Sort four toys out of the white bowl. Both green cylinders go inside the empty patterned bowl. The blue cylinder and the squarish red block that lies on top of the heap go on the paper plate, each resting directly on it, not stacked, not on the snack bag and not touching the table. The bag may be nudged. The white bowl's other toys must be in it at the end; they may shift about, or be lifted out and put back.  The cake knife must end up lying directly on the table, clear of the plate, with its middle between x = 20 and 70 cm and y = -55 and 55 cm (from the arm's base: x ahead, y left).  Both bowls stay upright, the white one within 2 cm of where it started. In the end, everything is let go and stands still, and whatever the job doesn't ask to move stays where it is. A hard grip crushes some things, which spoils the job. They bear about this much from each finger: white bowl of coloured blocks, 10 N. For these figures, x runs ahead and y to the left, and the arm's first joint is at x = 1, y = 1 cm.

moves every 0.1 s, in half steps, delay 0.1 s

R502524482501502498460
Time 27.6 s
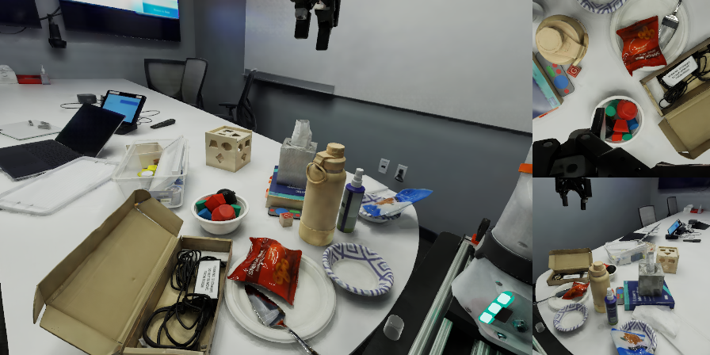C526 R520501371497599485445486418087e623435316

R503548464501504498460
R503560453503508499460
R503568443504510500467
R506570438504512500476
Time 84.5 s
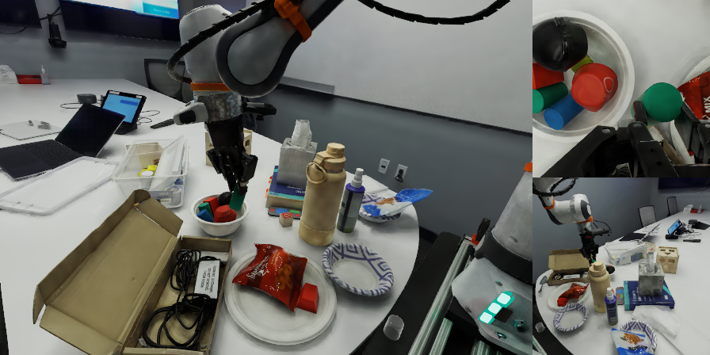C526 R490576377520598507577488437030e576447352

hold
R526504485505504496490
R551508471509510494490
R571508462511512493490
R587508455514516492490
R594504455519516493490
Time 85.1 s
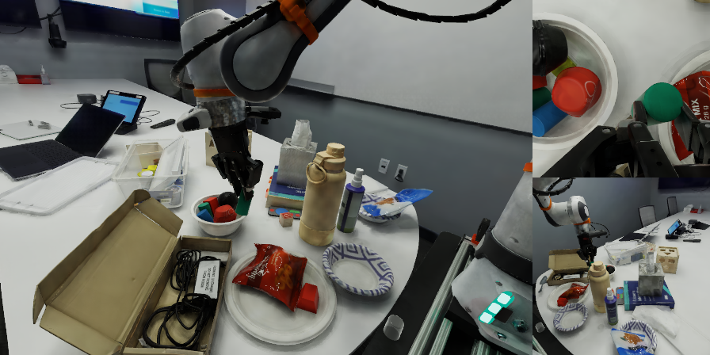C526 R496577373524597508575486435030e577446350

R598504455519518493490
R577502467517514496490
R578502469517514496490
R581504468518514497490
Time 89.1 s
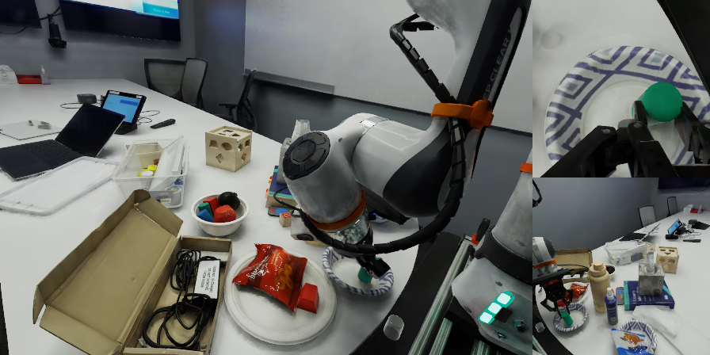C526 R562600347554579529543504410030e581442338

R501506498
hold
hold
hold
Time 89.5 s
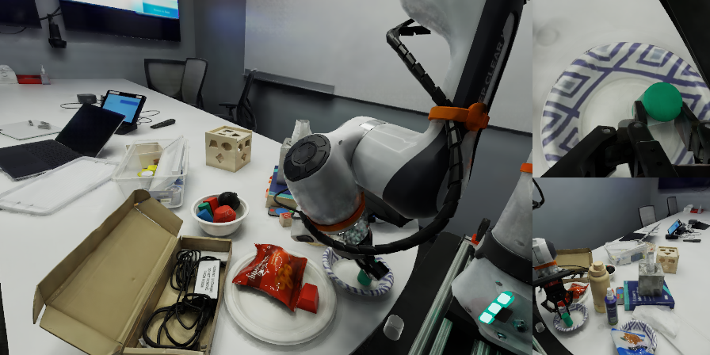C526 R562602347553580528542503409030e580442340

hold
R501500498501500498516
R501500498501500498516
R501500498501500498516
R500500500501500498510
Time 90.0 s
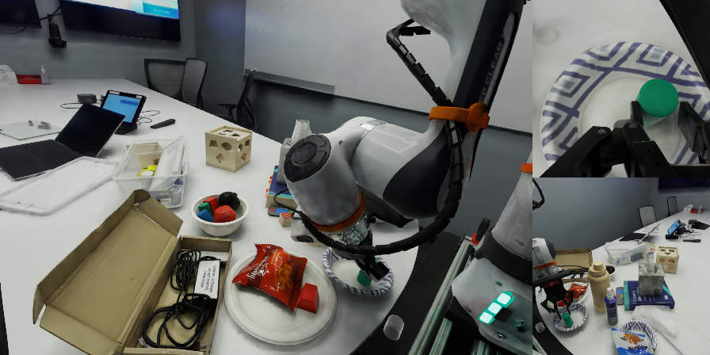C526 R562602347553580528542503410040e580442340

hold
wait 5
R503498502
R503498502
hold
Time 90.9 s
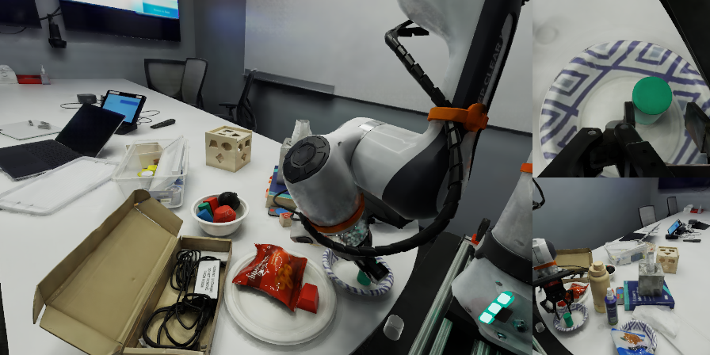C526 R562602347554580528542503409045e579443340

hold
hold
R484462492499502502500
R470426484498504503500
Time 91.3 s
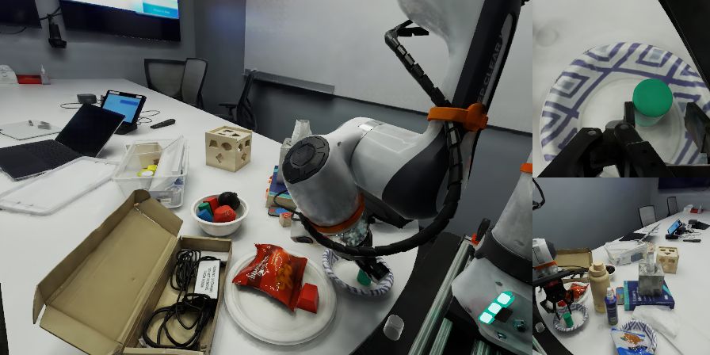C526 R562601347554579528542504409045e580442339

R458388488497510508493
R453360504497512512493
R440384524498512515495
R428418536499512516500
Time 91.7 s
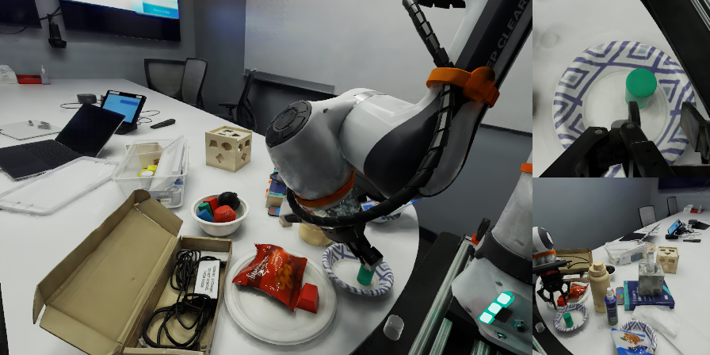C526 R556589344555581523535503406038e587438332

R422452534496512514500
R445480520493510507500
R440494517490512505500
R432500519487514506500
